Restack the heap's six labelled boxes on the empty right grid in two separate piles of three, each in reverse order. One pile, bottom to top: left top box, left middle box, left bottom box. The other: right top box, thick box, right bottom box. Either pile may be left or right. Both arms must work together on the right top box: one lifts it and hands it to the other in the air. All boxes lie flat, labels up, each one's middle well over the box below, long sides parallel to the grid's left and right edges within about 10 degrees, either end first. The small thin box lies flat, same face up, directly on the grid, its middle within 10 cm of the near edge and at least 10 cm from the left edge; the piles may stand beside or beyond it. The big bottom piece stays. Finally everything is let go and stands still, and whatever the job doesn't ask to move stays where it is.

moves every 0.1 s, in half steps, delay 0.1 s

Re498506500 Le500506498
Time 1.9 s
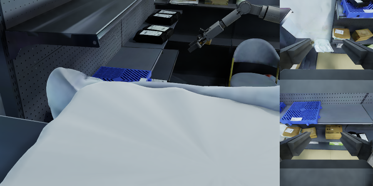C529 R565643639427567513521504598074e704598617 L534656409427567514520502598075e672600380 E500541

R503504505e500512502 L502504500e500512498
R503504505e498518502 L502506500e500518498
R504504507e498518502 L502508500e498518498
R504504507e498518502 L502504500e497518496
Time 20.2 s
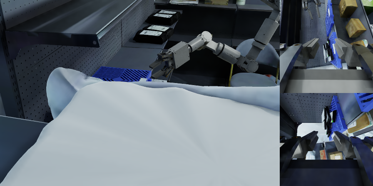C529 R511637548424527440521596517042e642653606 L533645483434518573512598487042e630636354 E500541

B518493503
B518492503
B518492504
B518492504
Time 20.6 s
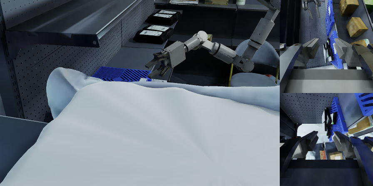C529 R507637549425527440521596517042e637653608 L529645485434518573512598487042e627636356 E500541

B518492504
B517492504
B517492504
B517492503
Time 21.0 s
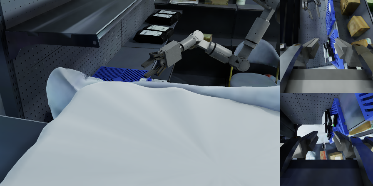C529 R502637551425527440521596517042e632653610 L525645486433518572512598487042e624636358 E500541

B518493503
B518493504
B518493504
B518492504
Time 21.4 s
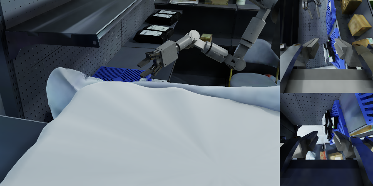C529 R498637552425527439520596517042e628653612 L521645487433518572512598487042e621636360 E500541

B518492504
B518492504
B518492503
B518492504
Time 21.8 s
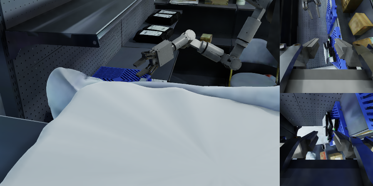C529 R493637553426527439520596517042e623653614 L517645488432518571512598487042e618636362 E500541

B518492504
B518493504
B518493504
B518493503
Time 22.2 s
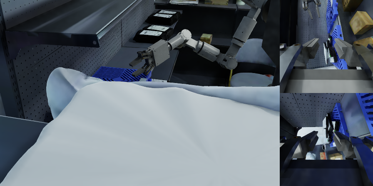C529 R489637554426527438520596517042e618653616 L513645490432518571512598487042e614636364 E500541

B518492503
B518492503
B518492504
B518492504
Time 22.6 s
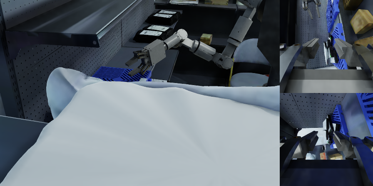C529 R484637555426527438520596518042e613653618 L509645491431518571512598487042e611636366 E500541

B518492504
B518492504
B518492504
B518493504
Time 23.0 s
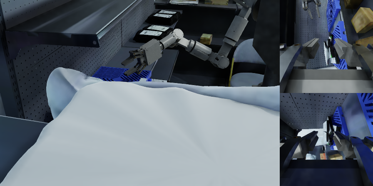C529 R480637556427527437520596518042e608653620 L505645492431518570512598487042e608636367 E500541

B518493504
B517493504
B517492503
B517492504
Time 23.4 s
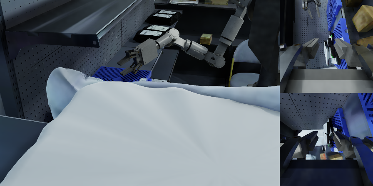C529 R475637557427527437520596518042e603653622 L501645493430518570512598487042e605636369 E500541

B518492503
B518492503
B518492504
B518492504
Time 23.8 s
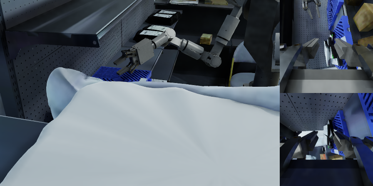C529 R471637558428527436520596518042e599653623 L497645495430518569512598487042e601636371 E500541

B518493504
B518493504
B518493504
B518492504
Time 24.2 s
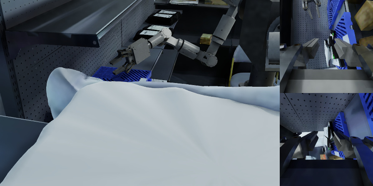C529 R466637559428527436520596518042e593653625 L492645496430518569512598487042e598636373 E500541

B518492504
B518492503
B513494502
B508496502
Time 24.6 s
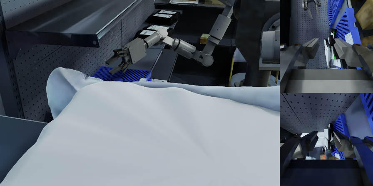C529 R462637560429527435519596518042e589653627 L488645497429518568513598487042e595636375 E500541

hold
hold
hold
hold
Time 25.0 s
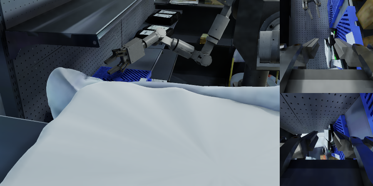C529 R461637560429527435519596518042e586653628 L488645497429518568513598487042e594636375 E500541

hold
R485510485500494500500
R470520470498488500500
R451532451496480500494e429488545
R438544438496474502494e407474546
R432544438496474502494
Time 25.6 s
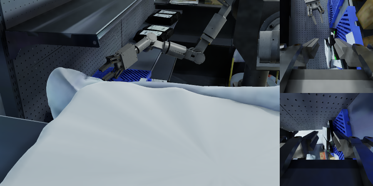C529 R453644551437526426517597519038e577651632 L488645497429518568513598487042e594636375 E500541

R434540434494476500500
R451528447494488500500
R467522458
R482516473
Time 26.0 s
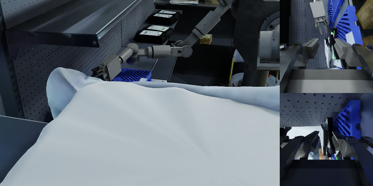C529 R441652539447523418513597519035e560642632 L488645497429518568513598487042e594636375 E500541

R491506483
R496502492
Re492498506
hold
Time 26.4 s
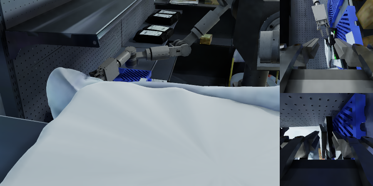C529 R440654535448522418513597518035e558640630 L488645497429518568513598487042e594636375 E500541

hold
hold
hold
R491500485502498500500
R482500471
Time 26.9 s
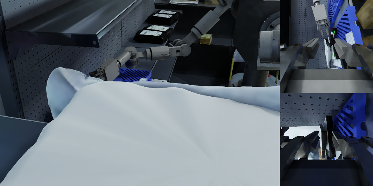C529 R439655535448523418514597519035e557638629 L488645497429518568513598487042e594636375 E500541

R480498469
R482500473
R487502481500500500464
R491500487500500500464
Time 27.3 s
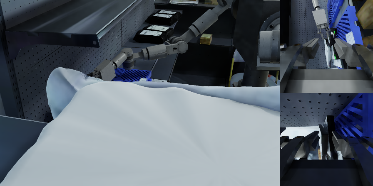C529 R435655530448524418513597520029e553634627 L488645497429518568513598487042e594636375 E500541

R496498492500500500477
R500500498500500500480
R500502500500500500480
R500502500500500500480
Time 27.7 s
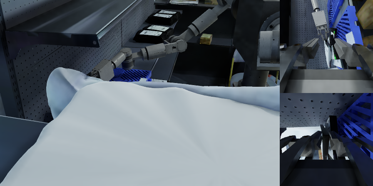C529 R434654528448523418513597519019e552632626 L488645497429518568513598487042e594636375 E500541

R500484500
R500466500
R500444500
R500428500502498502490
R500440500504498504483
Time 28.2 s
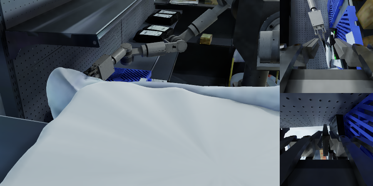C529 R435646528448524418514597519017e551632626 L488645497429518568513598487042e594636375 E500541

R500454500502500502483
R500476500500500500483
R500496500
hold
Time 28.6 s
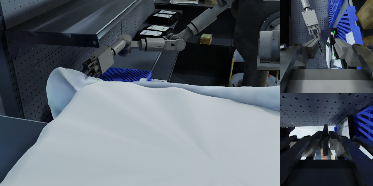C529 R435637528448524418513597520016e550632627 L488645497429518568513598487042e594636375 E500541

hold
R517500517500504500490 L501496524502500500500
R536498534500508500490 L501490548504500498500
R559504555500510502490 L503480580506498496500
R574504572500514502490 L502474602506496496500
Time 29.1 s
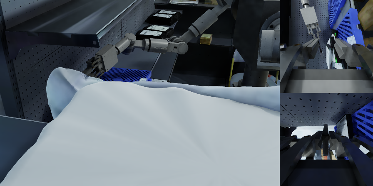C529 R440636532445523419513597519016e556638629 L488644503428518567514598489042e590639380 E500541

R576508582500522500490 L502468616508496498500
R573506588500526500490 L500468618508496498500
R565502593500532500490e611554518 L502468620510496495500
R553502595500538500490e614542502 L503468622510498495500
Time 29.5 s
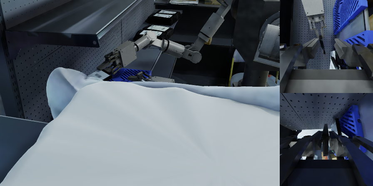C529 R455636550432523430517597515016e578652634 L489638527426516566516598495042e578650402 E500541

R547502596500544502490 L502468620508498496504
R541502596498548502490 L502468618508496496500
R541500590498544500490e614502454 L481480601506498498500
R537502588498542500490e598492459 L462492582504498500500
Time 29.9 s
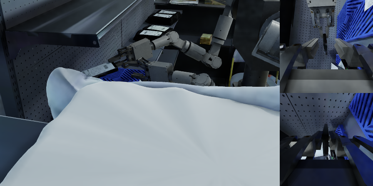C529 R466636574411522460521598506016e605656626 L488632555426515565520598501043e570655430 E500541

R528500565500532502490 L461498552
R520500539498520500490 L470500532
R509500518500508500490e514500499 L485502515
R502502504e497506510 L496500502
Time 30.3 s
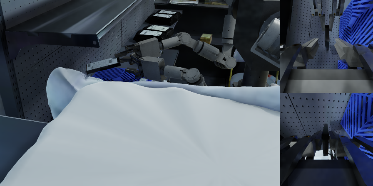C529 R470635584405521475521598502016e618654619 L481633563425514564520598501043e565654440 E500541

Le492496494
hold
hold
hold
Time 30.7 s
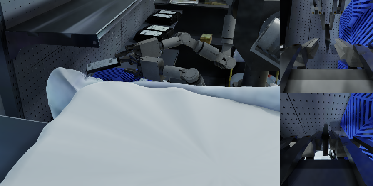C529 R470636585405521476521598503016e618655621 L481633563425514564520598502043e564653441 E500541

hold
L487504511
L471506524
L468506528
L466504530
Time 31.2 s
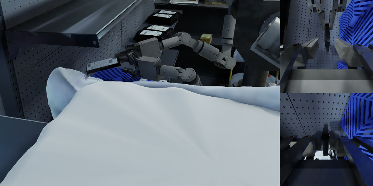C529 R470636585405521476521598503016e618655621 L477634566425514564520598501043e562652443 E500541

L467504526
L473502522
L487502513500500500460e478488507
L496498504500500500460e484492499
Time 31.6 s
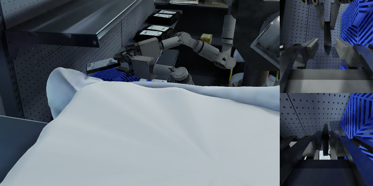C529 R470636585405521476521598503016e618655621 L471635572425514565520598502032e558650447 E500541

L498500500500500500468
L500500500500500500484
L500500500500500500484
L500500500500500500484
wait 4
R500500500500500500526
R500500500500500500526
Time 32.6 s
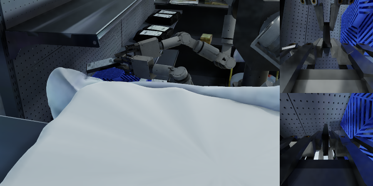C529 R470635585405521476521598502017e618655621 L471635572425515565521598502017e557649447 E500541

R500500500498502500523
R500502500498500500506
R500502498
hold
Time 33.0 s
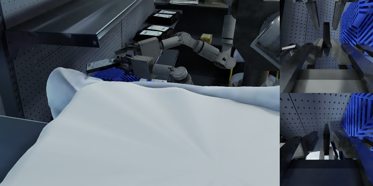C529 R470635585405520476520598502040e618655621 L471635572425515565521598502017e557649447 E500541

hold
R508498502
R516496503
R541494512
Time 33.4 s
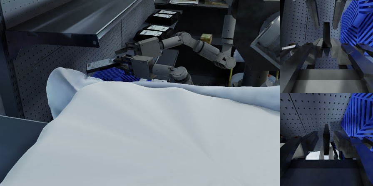C529 R471634585405520476520598502040e618656623 L471635572425515565521598502017e557649447 E500541

R563490520e533516550
R535506558502492494500e479538621
R501520594508484494500
R485524613508482494495 L500506508500502500490e482490493
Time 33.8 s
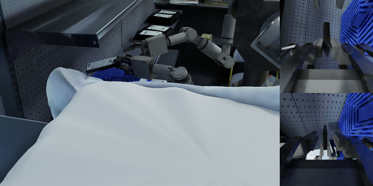C529 R479635597407524470523597504040e618659643 L471635572425515565521598502017e556649447 E500541

R479524615506482492495 L499510516498504500490e476488493
R477524618506482492493 L496522540494514504490
R479526617508480492500 L498538562492524504490
R482522603506484494495 L497552582490530503490
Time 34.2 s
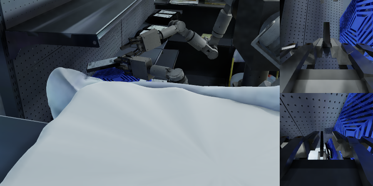C529 R475640618414530459528595511034e608659675 L471639578430515570519598498017e551646447 E500541

R485518587504486494500e496460598 L495558596488536505490
R491514555502490496500e499476554 L497558588490534505490
R494506532 L496556576492528502490
R499504514 L496554542494514502490
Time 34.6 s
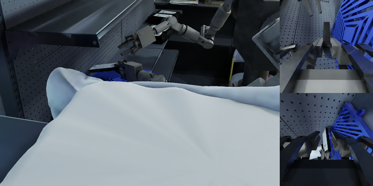C529 R472643634418533453529594516030e606652696 L469655598450521584514598484017e543640452 E500541

R500502504 L501546514
L502536504
L502524502
L502510500
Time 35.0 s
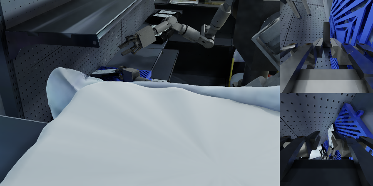C529 R472644635418534453530594516030e607651697 L469662601452522585513598483017e546641458 E500541

hold
hold
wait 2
L500504502494500496514
L498506502488500495511
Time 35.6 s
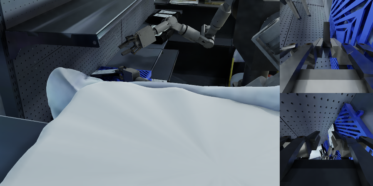C529 R472644635418534453530594516030e607651697 L470662601452522585513597482017e545639458 E500541

L494504500480502493517
L494508502473502492510
L490502503473500492513
L492502502475500491509
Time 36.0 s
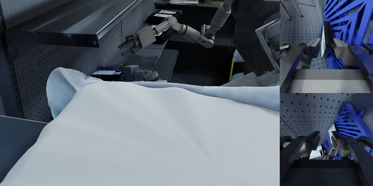C529 R472644634418534453530594516030e607651697 L470664602455539581520592467034e528622457 E500541

L503496488488500495507
L516494473496500498500
L524496462
L525492458
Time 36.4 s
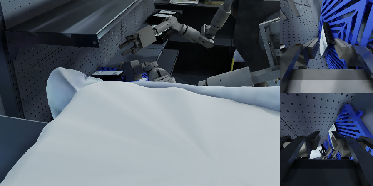C529 R473644635418534453530594516030e607651697 L472663599457547577523588459040e519610456 E500541

L519468449
L514444441500498502500
L491450416502490504500
L475466393504484506500
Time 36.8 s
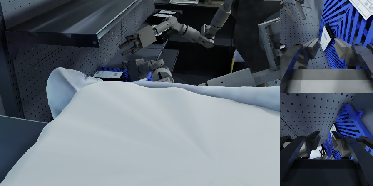C529 R473644635418534453530594516030e607651697 L477655587456546577522589459040e517608444 E500541

L471472386506482506496
L473476385506482504500
L473474385504484504500
L473476385504484506500
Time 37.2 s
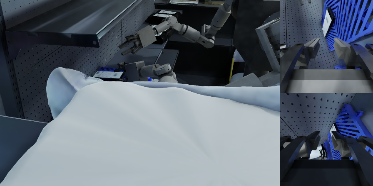C529 R473644635418534453530594516030e607651697 L471648563445541572524591466038e520612424 E500541

L473476385506482506500
L473478385504482504500
L473478385504482504500
L473476385504484506500e549510417
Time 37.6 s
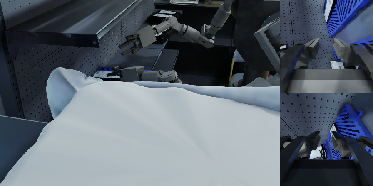C529 R473644635418534453530594516030e607651697 L464641536433535565524594474037e528613403 E500541

L475480383504484506500
L475482385506482504500
L475492387504482504500
L475500387504484504500
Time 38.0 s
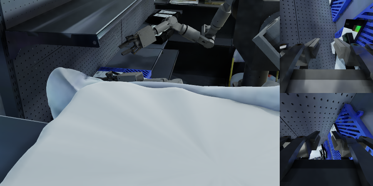C529 R473644635418534453530594516030e607651697 L459637514424530558524595481037e538614388 E500541

L475514389504484506500
L477526391504484506500e577520445
L479544391504484504500e581526453
L479554391504484504500
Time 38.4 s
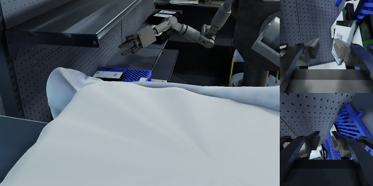C529 R473644635418534453530594516030e607651697 L453640488416524549521597490037e553616375 E500541

L478550407502486504500
L477548421500488502500
L470540464
L466534500e504534526
